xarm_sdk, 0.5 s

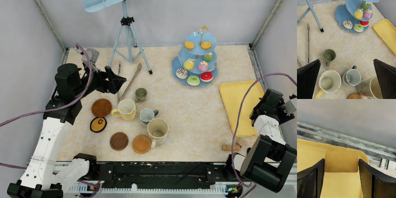R 232 -532 94, 25 -83 -50, -96 -27 -3, 54. L 290 165 325, 75 -62 -25, -52 -77 37, 89. Camera -160 12 950, 49 4 -87, 1 -100 -4
right.set_servo_cartesian([232.4, -531.5, 93.5, -176.6, -59.6, -77.2])
right.set_gripper_position(507)
left.set_servo_cartesian([290.3, 164.7, 325.2, 124.1, -63.8, 19.1])
left.set_gripper_position(846)

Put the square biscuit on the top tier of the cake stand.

right.set_servo_cartesian([296.7, -453.8, 178.0, -181.1, -60.4, -53.2])
right.set_gripper_position(460)
left.set_servo_cartesian([290.3, 164.7, 325.4, 124.1, -63.8, 19.2])
